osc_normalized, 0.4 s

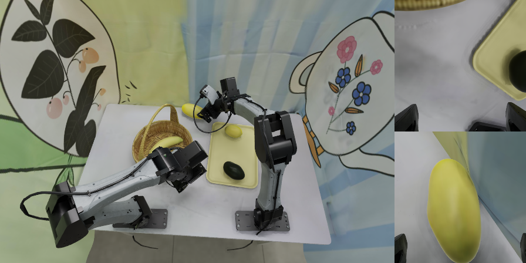R 472 -11 89, 39 59 -71, 84 -54 1, 95. L 128 38 130, 18 -29 -94, 55 -76 34, 72. Camera -127 34 877, 51 -1 -86, 2 -100 2

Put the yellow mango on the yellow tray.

[0.001, 0.002, -0.001, 0.002, 0.009, 0.002, -0.96, 0.000, 0.000, 0.000, 0.000, 0.000, 0.000, -0.46]
